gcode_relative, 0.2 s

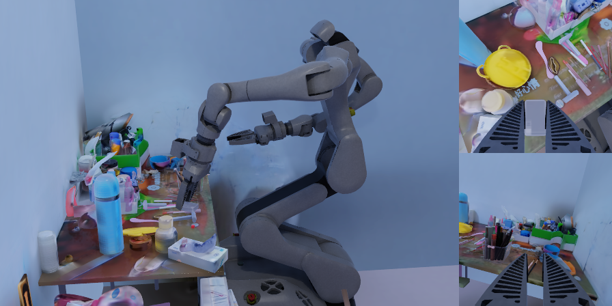R 320 -207 143, 98 11 -13, 14 -98 17, 29. L 540 337 118, 29 -17 -94, -53 -85 -1, 40. Camera 556 1842 838, -10 -93 -34, -99 11 0

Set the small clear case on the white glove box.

T1 G91 G1 X0.0 Y0.0 Z0.0 A0.0 B0.0 C0.0 S29.9
T2 G91 G1 X-3.1 Y29.1 Z-3.2 A-0.1 B-0.3 C-1.1 S34.1
